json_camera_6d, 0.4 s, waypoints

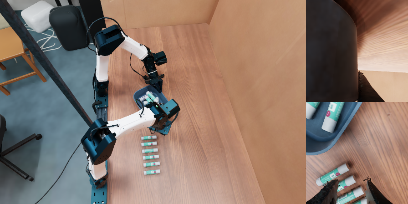R 35 133 990, 9 37 93, 92 33 -22, 29. L 41 -63 1164, 35 91 23, 82 -42 39, 4. Camera 1034, -1 -50 -87
{"right": {"position": [0.035, 0.133, 0.990], "rotation": [0.390, -0.869, 0.304, 0.916, 0.333, -0.224], "gripper": 0.029}, "left": {"position": [0.041, -0.063, 1.164], "rotation": [-0.449, -0.055, 0.892, 0.821, -0.419, 0.387], "gripper": 0.004}}

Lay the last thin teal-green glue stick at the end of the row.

{"right": {"position": [0.065, 0.025, 1.051], "rotation": [-0.375, -0.893, 0.250, 0.927, -0.351, 0.135], "gripper": 0.030}, "left": {"position": [0.039, -0.060, 1.167], "rotation": [-0.454, -0.053, 0.889, 0.824, -0.406, 0.396], "gripper": 0.000}}
